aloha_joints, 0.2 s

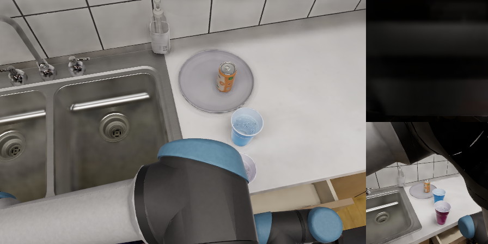R joints -187 -22 84 -150 -82 83, 690 88 -105, -1 14 -99, -100 0 1, 1. Camera 357 -4 890, 9 46 -88, 98 -20 0
[-3.258, -0.392, 1.461, -2.620, -1.431, 1.451, 0.01]

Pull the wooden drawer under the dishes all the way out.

[-3.260, -0.495, 1.505, -2.567, -1.435, 1.453, 0.01]
